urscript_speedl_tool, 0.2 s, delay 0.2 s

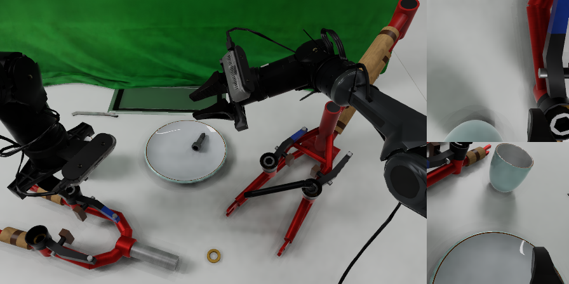R -15 387 437, -90 44 -3, -20 -34 92, 34. L -225 444 294, 4 100 2, -48 3 -88, 37. Camera 536, 3 75 67, 100 -3 0

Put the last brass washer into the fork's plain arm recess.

speedl(in_tool([0.000, 0.000, 0.000, 0.00, 0.00, 0.00]), a=5) # right
rq_move(168) # right
speedl(in_tool([0.262, -0.023, 0.100, 0.24, 0.64, -0.52]), a=5) # left
rq_move(161) # left
